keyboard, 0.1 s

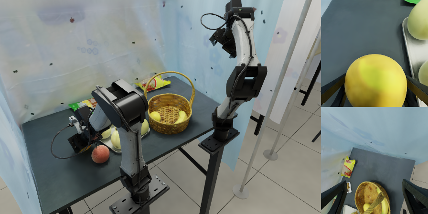R 284 350 949, 4 74 67, 74 43 -51, 91. L -349 670 685, -54 74 41, 66 6 75, 81. Camera 719, 0 58 82, 100 1 0

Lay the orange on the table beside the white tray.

L> f2 x11
